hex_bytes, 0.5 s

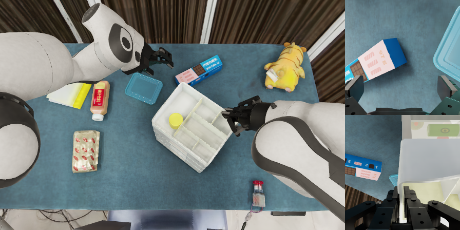R 157 603 230, -50 77 39, -61 0 -79, 5. L -47 736 461, 53 85 -1, -85 53 -1, 85. Camera 845, -1 94 35, 100 1 0

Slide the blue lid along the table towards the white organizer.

800800800800800800FFF7FC7FE7FB7F880F808000
